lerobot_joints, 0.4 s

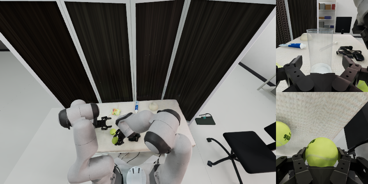R joints 48 12 2 -144 96 144 -11, 251 181 86, -21 67 -71, -95 -31 -1, 60. L joints 10 36 22 -130 -76 80 123, 432 247 100, 20 -97 -11, -98 -21 1, 85. Camera -122 -7 1097, 71 -3 -71, -3 -100 1
{"right_j1.pos": 48.3, "right_j2.pos": 12.5, "right_j3.pos": 2.4, "right_j4.pos": -143.6, "right_j5.pos": 96.2, "right_j6.pos": 144.1, "right_j7.pos": -10.9, "right_grip.pos": 71, "left_j1.pos": 10.0, "left_j2.pos": 35.8, "left_j3.pos": 22.1, "left_j4.pos": -130.1, "left_j5.pos": -75.6, "left_j6.pos": 80.0, "left_j7.pos": 122.8, "left_grip.pos": 100}

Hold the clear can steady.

{"right_j1.pos": 48.3, "right_j2.pos": 12.5, "right_j3.pos": 2.4, "right_j4.pos": -143.6, "right_j5.pos": 96.2, "right_j6.pos": 144.1, "right_j7.pos": -10.9, "right_grip.pos": 24, "left_j1.pos": 8.6, "left_j2.pos": 36.1, "left_j3.pos": 19.4, "left_j4.pos": -130.8, "left_j5.pos": -78.8, "left_j6.pos": 82.3, "left_j7.pos": 123.0, "left_grip.pos": 100}
